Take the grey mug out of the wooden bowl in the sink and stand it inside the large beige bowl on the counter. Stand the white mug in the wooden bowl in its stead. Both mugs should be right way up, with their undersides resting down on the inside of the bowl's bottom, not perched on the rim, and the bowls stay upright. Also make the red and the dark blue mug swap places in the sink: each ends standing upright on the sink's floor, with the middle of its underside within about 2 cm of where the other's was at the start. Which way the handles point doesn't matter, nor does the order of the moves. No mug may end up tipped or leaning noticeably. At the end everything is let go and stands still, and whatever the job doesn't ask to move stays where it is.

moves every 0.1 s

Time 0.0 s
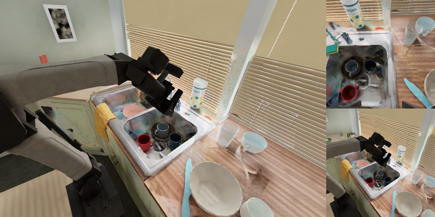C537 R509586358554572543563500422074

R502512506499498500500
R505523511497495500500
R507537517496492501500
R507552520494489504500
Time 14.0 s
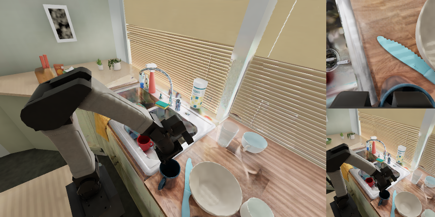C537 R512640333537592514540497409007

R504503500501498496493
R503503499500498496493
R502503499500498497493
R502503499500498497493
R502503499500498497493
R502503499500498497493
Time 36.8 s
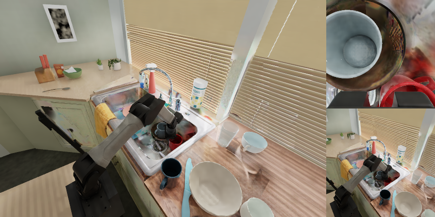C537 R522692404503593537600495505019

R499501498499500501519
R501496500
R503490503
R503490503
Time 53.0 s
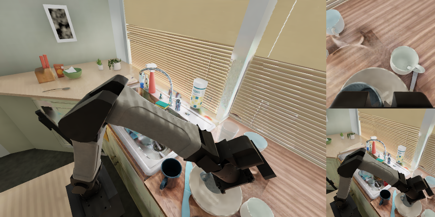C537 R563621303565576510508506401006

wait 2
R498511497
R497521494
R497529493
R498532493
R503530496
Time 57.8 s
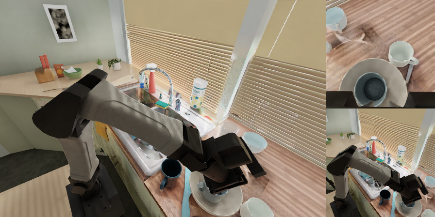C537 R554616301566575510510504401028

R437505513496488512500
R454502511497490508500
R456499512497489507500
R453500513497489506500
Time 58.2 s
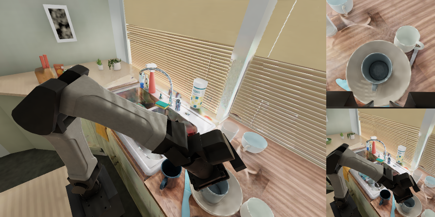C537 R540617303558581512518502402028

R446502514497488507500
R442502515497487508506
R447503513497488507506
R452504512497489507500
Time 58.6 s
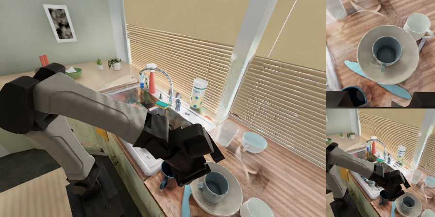C537 R526616306553584514526500404035

R457507511497491506500
R463507509498492505500
R468507507498494504500
R473506505498495504500
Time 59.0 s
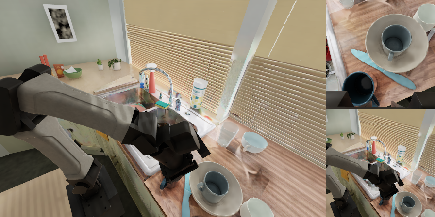C537 R518617308549586516531499405035

R477505504498495503500
R480506504498496503500
R480507503498496503500
R481508504498497503500
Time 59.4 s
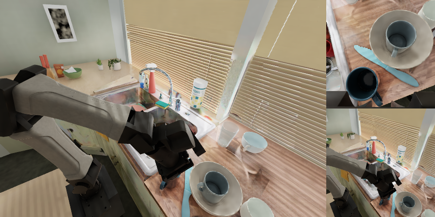C537 R515618309548586516533499406035

R481508503498497502500
R483507502498497502500
R486505500498498501500
R489503499
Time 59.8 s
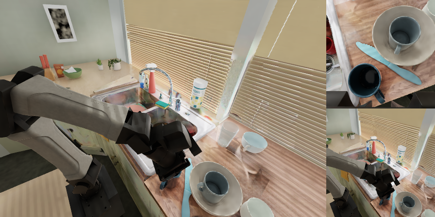C537 R513619310547587517535500406035

R489503499
R490503499
R490503499
R492502499
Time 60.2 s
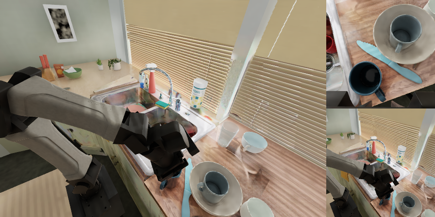C537 R511620310547587517535500406035

R495501499
R497501499
R498502499
R499501499
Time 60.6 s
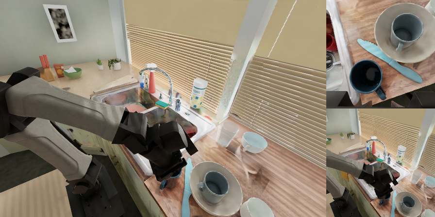C537 R510620310546587517537499407035

hold
hold
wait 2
R510504504
R519508507
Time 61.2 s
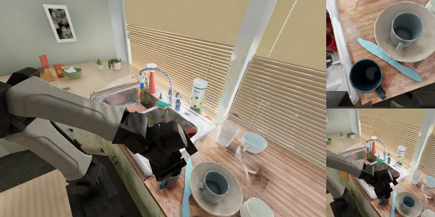C537 R510620310546587517537499407035

R527516510
R536519510
R539516509501503494500
R538513507501503492500
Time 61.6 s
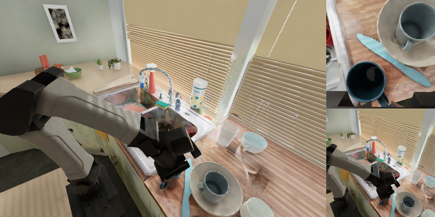C537 R513629313539591516539500408035

R535512506502503492500
R531514505502503493500
R524511504502503494500
R520512504502503494500
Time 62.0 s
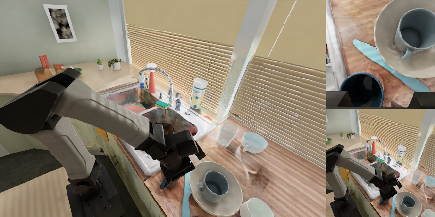C537 R518633314542589516539498408035

R516512503502503495500
R514515503502503496500
R513513503502503497500
R512511503502503497500
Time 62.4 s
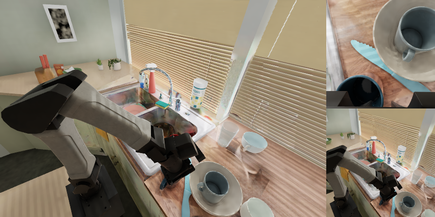C537 R519636314543589516539498408035

R512510503502503497500
R512512502502503497500
R510513502502503497500
R510511502502503497500
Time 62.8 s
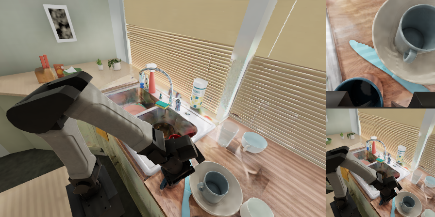C537 R520639314543589516539498408035

R510507502502503497500
R511504502502503497500
R511503502502503497500
R509503502502503498500
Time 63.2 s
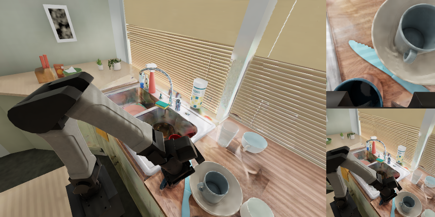C537 R520639315544588516539498408035

R509504502502503498500
R508503502501502498500
R506501501
R504499501
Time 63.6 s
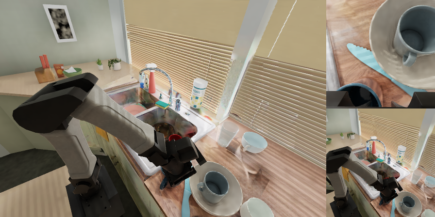C537 R522640315546587516537498407035

hold
hold
hold
hold
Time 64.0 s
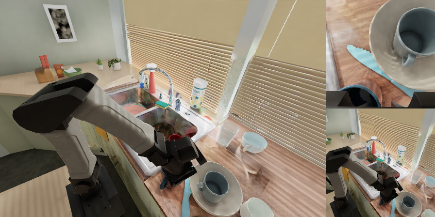C537 R523640315546587516536498407035

R499500500500500501465
R499500500500500501465
R499500500500500501480
R499500499500500501493
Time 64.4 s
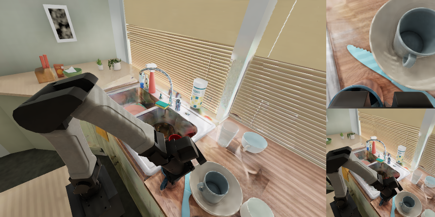C537 R523640315546587516536498407007

R499500499500500501493
R499500499500500501493
R499491499
R499483499
R499465499
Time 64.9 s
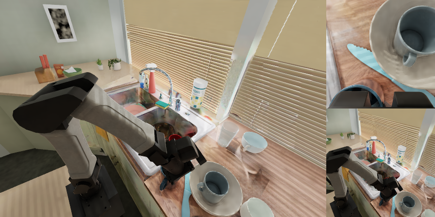C537 R521640315544588516536499407007

R501448500
R498437517501497496493
R495433534502495494493
R488447546502494495493
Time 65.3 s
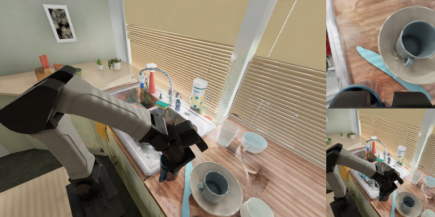C537 R520627320544589516540497409007

R482464547503495498493
R480475541503497499493
R487479526
R491477528503499496493
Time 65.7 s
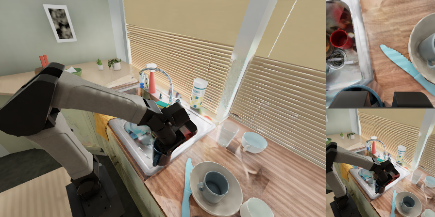C537 R513625333538590519548498412007

R493475533504498494493
R492474541504496493493
R496473535505497493493
R497474535506497494493
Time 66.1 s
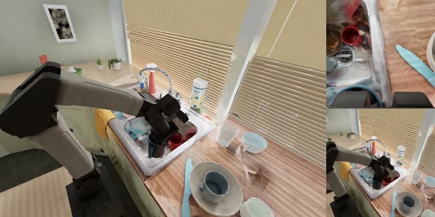C537 R507624343537591521554497416007

R497476537506497494493
R495479543505495494493
R496482537505496495493
R496487537506496496493
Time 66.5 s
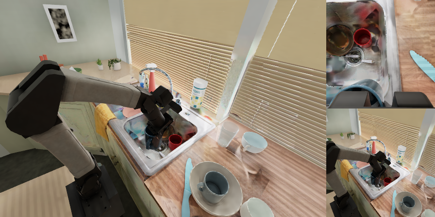C537 R503622353537590524560497420007

R496490538505496496493
R496491545505495496493
R499487542507495495493
R501488544509495495493
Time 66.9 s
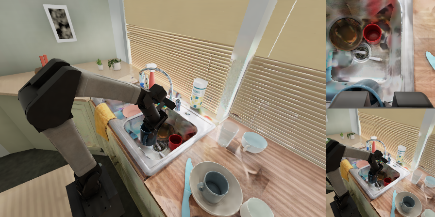C537 R498626361533592523566496425007

R502490546509495494493
R501493553509494494493
R502491548510495494493
R503492548511495494493
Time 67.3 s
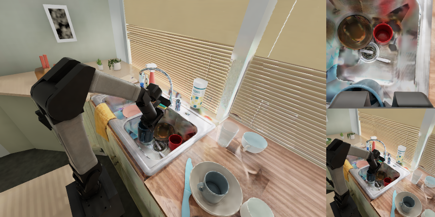C537 R493630370530592525572496431007

R504495549511495494493
R502500554511493494493
R502496548511494495493
R502498547512494495493
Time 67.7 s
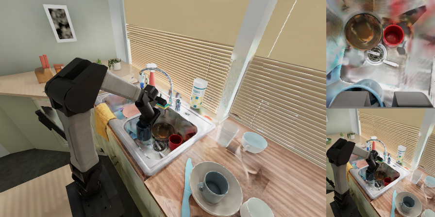C537 R490636378528592527577495436007

R503502548512495495493
R502508553512493496493
R502502547512494496493
R503504545512494496493
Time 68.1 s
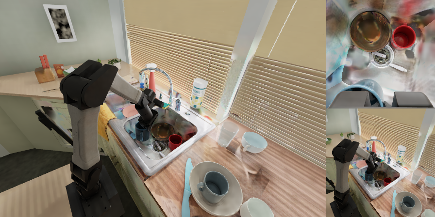C537 R487644385526592528580495441007

R504507544513494496493
R503516547513492497493
R502509541512493497493
R503510539512492497493
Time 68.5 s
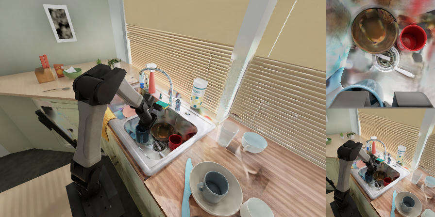C537 R486654389526592529582495444007

R504510539513492497493
R504513539513491497493
R502514534512491498493
R501509532512492498493
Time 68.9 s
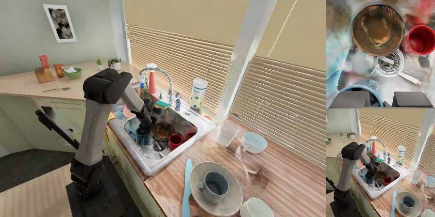C537 R486663392525592531584495447007

R502503531512493498493
R502501529511493498493
R501498526510493499493
R501497524510494499493
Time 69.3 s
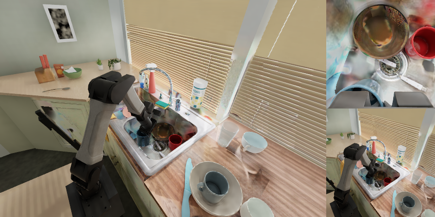C537 R487668394525591533586495449007

R501496523510494500493
R501496523510494500493
R500498522509494500493
R500499520508495500493
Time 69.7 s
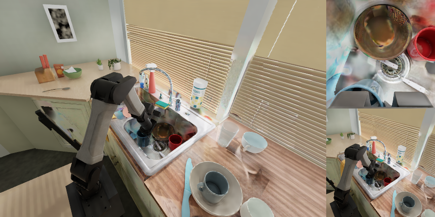C537 R487670395525591534586496450007

R501496520508495500493
R501492521509495499493
R502489522509495499493
R502488522509496499493
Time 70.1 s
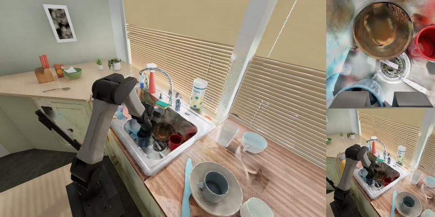C537 R487672395525591534587495450007

R501489521509496500493
R501489520509496500493
R501489519508496500493
R501490515506497499493
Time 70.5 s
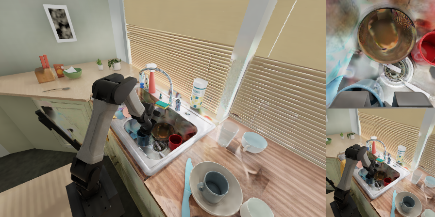C537 R486671397523589539588498452007

R502492510504499499493
R502493507
R502494506
R502494505
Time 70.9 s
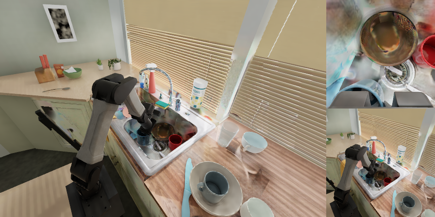C537 R486670399523588541588499453007

R502495504
R501495502
R501497501
R501497500
R501497500
R501497500
R501497500
R501497500
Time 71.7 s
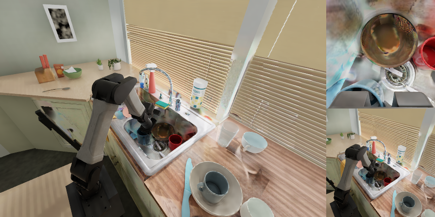C537 R487670400523588542588499453007

R500497500
hold
hold
R500501498
